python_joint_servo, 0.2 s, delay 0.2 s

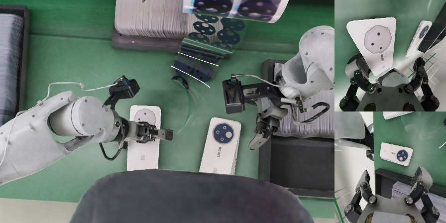R joints 22 -55 -56 -87 -4 -56 21, 310 -166 131, -44 43 -79, 89 9 -45, 116. L joints 57 -50 -27 -99 -9 30 -44, 280 51 40, -4 -57 -82, 5 -82 57, 120. Camera 185 3 1058, 16 1 -99, 6 -100 0
right.servo_j([0.382, -0.962, -0.980, -1.525, -0.071, -0.980, 0.359])
right.gripper.move(0.116)
left.servo_j([0.990, -0.868, -0.465, -1.736, -0.152, 0.524, -0.776])
left.gripper.move(0.120)

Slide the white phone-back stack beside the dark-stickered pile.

right.servo_j([0.394, -0.976, -1.005, -1.525, -0.077, -0.980, 0.330])
right.gripper.move(0.117)
left.servo_j([0.965, -0.952, -0.441, -1.705, -0.133, 0.572, -0.768])
